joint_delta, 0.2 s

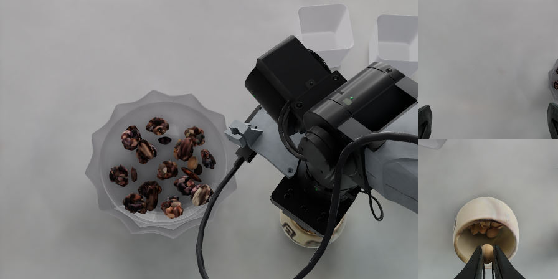R joints 38 96 71 -65 0 -16, 230 -101 90, 0 -1 -100, 80 -59 0, 11. L joints 13 77 99 -85 5 11, 273 328 306, 46 1 -89, 1 -100 -1, 98. Camera 63 11 772, 32 0 -95, 1 -100 0

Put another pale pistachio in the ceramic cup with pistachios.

R498513475521500492498
